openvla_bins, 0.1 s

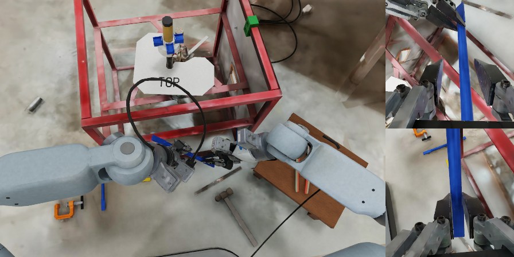R 36 102 869, -68 23 69, 12 -90 42, 13. L -18 77 796, 37 4 93, -58 79 20, 36. Camera 1297, 5 -33 -94

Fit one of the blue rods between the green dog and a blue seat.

128 128 128 128 128 128 0 130 129 135 128 128 128 88
